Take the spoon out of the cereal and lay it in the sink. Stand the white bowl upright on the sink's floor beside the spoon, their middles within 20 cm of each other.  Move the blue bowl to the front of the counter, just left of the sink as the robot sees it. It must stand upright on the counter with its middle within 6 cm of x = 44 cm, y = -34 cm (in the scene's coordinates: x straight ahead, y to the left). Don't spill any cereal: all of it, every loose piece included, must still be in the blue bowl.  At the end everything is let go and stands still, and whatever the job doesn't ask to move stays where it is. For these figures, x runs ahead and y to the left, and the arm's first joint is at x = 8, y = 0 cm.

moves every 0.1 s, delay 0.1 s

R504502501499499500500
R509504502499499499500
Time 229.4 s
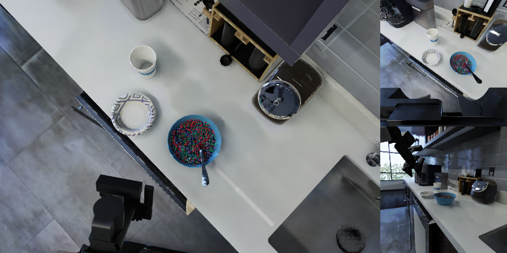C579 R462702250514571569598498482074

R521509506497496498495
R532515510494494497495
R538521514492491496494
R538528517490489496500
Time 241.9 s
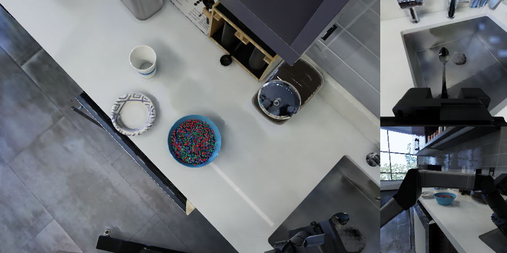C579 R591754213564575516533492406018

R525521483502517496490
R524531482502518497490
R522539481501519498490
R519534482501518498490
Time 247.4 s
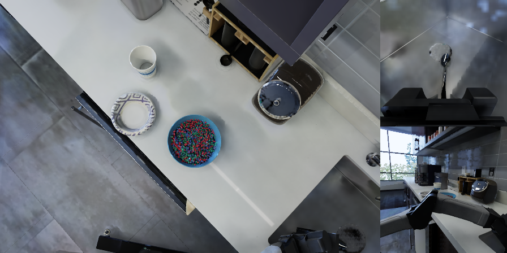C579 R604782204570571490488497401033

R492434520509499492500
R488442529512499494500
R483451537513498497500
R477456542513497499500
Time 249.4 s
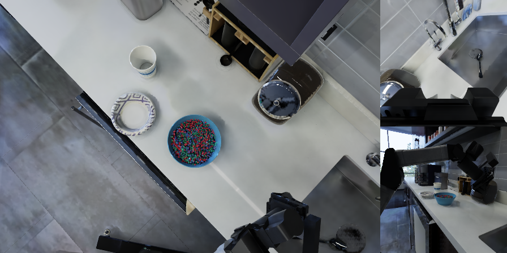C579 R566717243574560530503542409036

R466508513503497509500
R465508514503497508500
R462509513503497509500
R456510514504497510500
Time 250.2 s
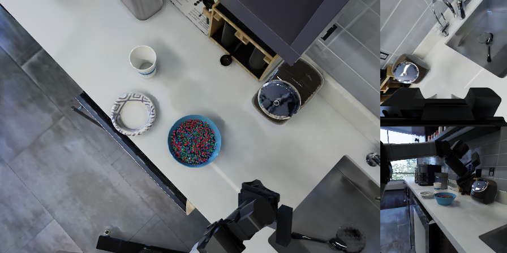C579 R544714251564565541505549413038

R464512509502497509500
R463512509502497509500
R462513508502497510500
R455516509502497511500
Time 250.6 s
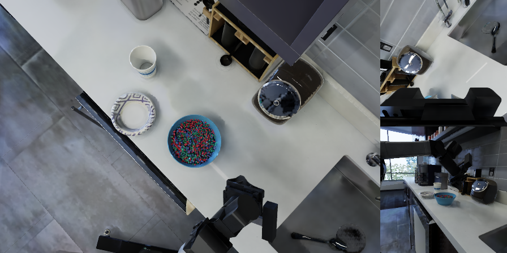C579 R533715254558568545505552415038

R465514508501497509500
R464517509501497509500
R464520509500496509500
R459524510499496510500
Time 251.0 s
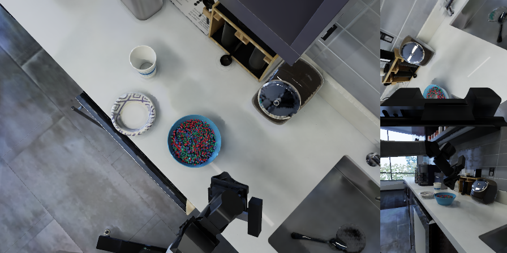C579 R522716257551571549505554416038

R461525514498495509500
R467525513497495508500
R474526510496496507500
R481525506496498506500
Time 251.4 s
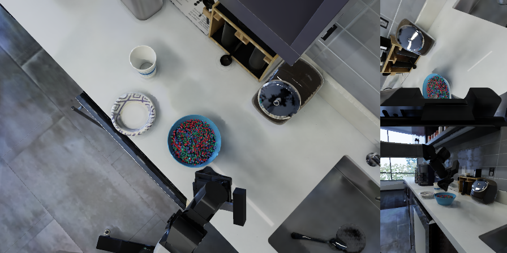C579 R510720262542574552508554416038

R484525504496498506500
R486525504496498506500
R488524504496498505500
R489524504496498505500
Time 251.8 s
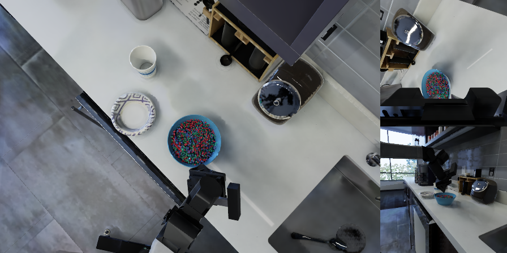C579 R506723263539576552509553416038

R489525504495499505500
R491524503495499504500
R491526503495499505500
R492528503494499505500
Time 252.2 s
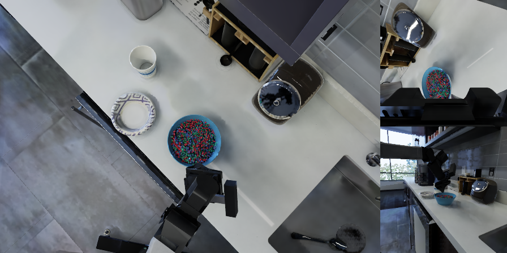C579 R504723264538576552510553416038

R493528502494499505500
R494527502494500505500
R495527501494500505500
R496527501495500505500
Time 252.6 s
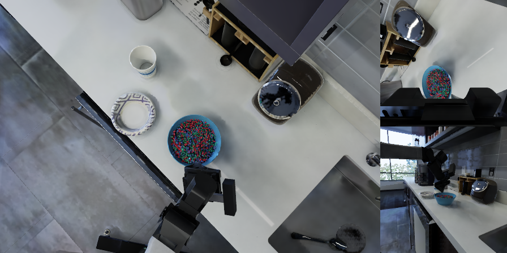C579 R503723264537577553511553416038

R497527501495500504500
R497527501495500504500
R498522502496500504500
R500514503498500502500
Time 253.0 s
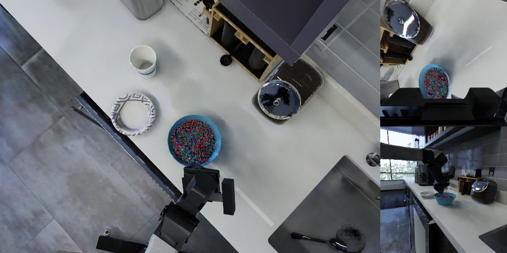C579 R502727264535579550510550414038

R500507503
R500501502
R501498503
R502497502
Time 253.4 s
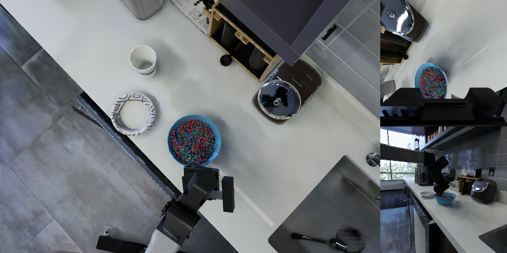C579 R502731264533581548509548413038

R502498502
R502498502
R501498501
hold
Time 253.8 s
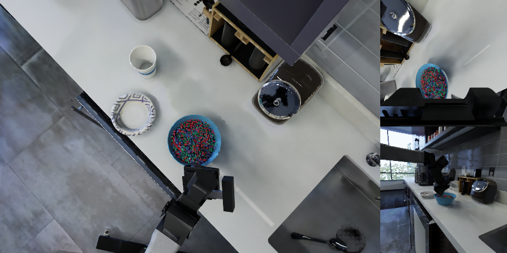C579 R502730264534580549509549413038

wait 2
R501502500499501500500
R501505501498500501500
R502513503497501502500
R502519505496500503500
R502516505496500502500
R502513505497500502500
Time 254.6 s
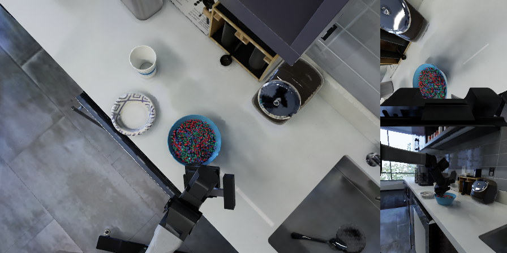C579 R503734265532582546508547412038

R502510505498500501500
R502508505498500501500
R502505504
R502504505
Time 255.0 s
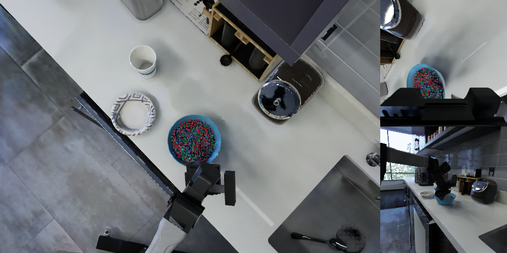C579 R503739266530585544507544410038

R502503505499501500500
R502504506
R502504505
R504502504499501500500
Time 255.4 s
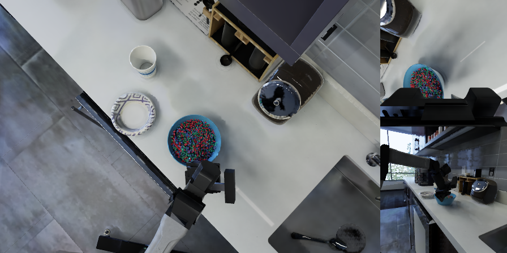C579 R502742267529586542506542409038

R504499503
R504498503
R504495503501500499474
R504493503501500498474
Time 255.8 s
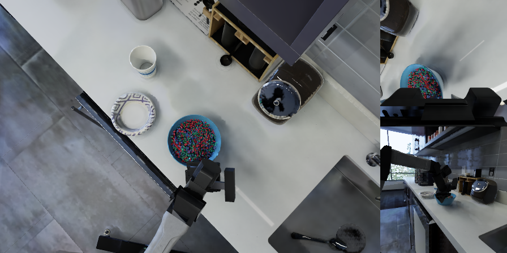C579 R502744267528587541506541409025

R504493503501500498488
R503495499499501499508
R503496499
R503497498
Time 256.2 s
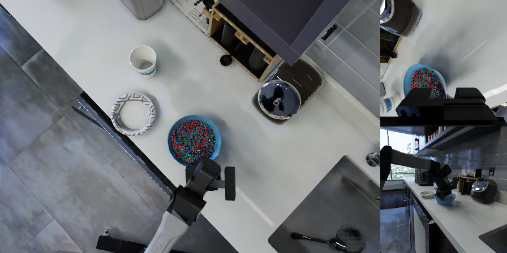C579 R503742268528586543506543410013

R502499497
R502500498
R501501498
R501501498499500500488
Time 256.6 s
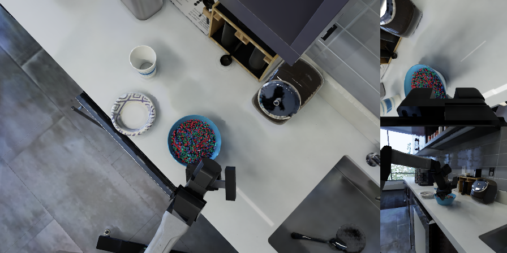C579 R503742268529586542506543410012

R500501499500500500488
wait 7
R502498499
R503496497
R507495492
R510494488
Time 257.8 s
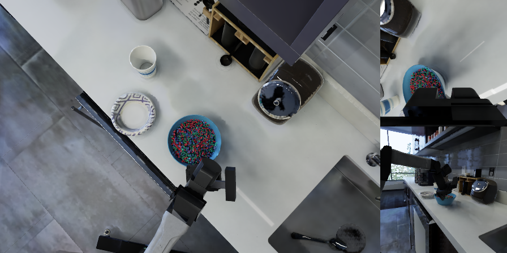C579 R503742268529586541506541409004

R518494480
R524495472
R530494465
R533494460
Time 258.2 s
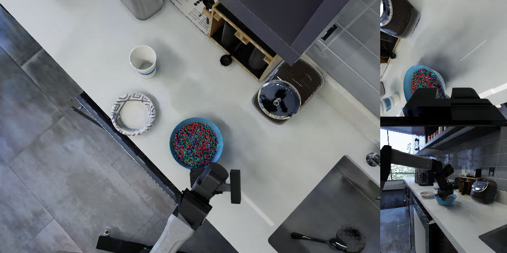C579 R506742265525586544508543410004

R536494456499502497496
R535494454498502497496
R533494454498502497496
R531494455498501497496
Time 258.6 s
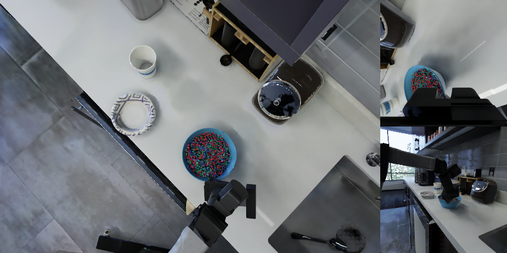C579 R518742254526586544506544411004

R529494455498501498496
R528493456
R528493457
R528493459
